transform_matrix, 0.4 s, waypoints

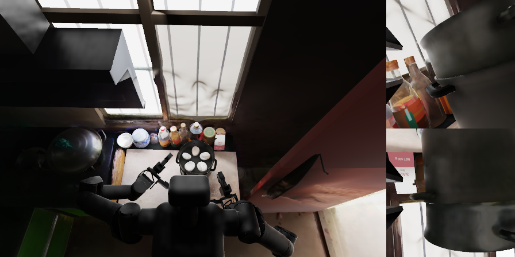R 322 -187 142, 95 31 3, -1 -7 100, 32. L 416 134 207, 80 -59 -10, 13 33 -93, 38. Camera -93 -10 1470, 49 0 -87, 1 -100 1
right matrix: -0.310 -0.014 0.951 0.322 0.949 -0.067 0.308 -0.187 0.060 0.998 0.034 0.142; gripper: 0.032
left matrix: -0.587 0.132 0.799 0.416 -0.733 0.332 -0.593 0.134 -0.344 -0.934 -0.098 0.207; gripper: 0.038

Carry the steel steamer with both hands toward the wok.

right matrix: -0.311 -0.014 0.950 0.322 0.949 -0.068 0.309 -0.188 0.061 0.998 0.034 0.142
left matrix: -0.399 -0.008 0.917 0.384 -0.916 -0.024 -0.399 0.128 0.025 -1.000 0.002 0.143; gripper: 0.033
